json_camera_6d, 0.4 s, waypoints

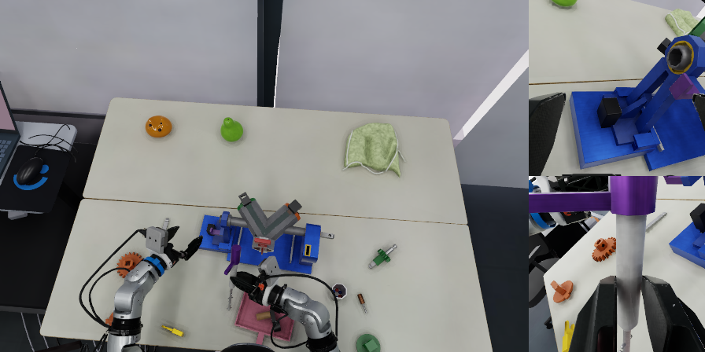R -71 252 966, -87 -31 38, 47 -33 82, 16. L -200 151 1010, 54 -56 63, 83 21 -52, 81. Camera 1109, 0 -47 -88
{"right": {"position": [-0.071, 0.252, 0.966], "rotation": [0.131, -0.893, -0.431, 0.470, -0.327, 0.820], "gripper": 0.016}, "left": {"position": [-0.200, 0.151, 1.010], "rotation": [-0.151, -0.803, -0.577, 0.830, 0.215, -0.516], "gripper": 0.081}}

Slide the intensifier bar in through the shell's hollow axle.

{"right": {"position": [-0.071, 0.252, 0.966], "rotation": [0.132, -0.892, -0.432, 0.469, -0.328, 0.820], "gripper": 0.000}, "left": {"position": [-0.129, 0.167, 0.937], "rotation": [-0.128, -0.824, -0.552, 0.636, 0.359, -0.683], "gripper": 0.042}}
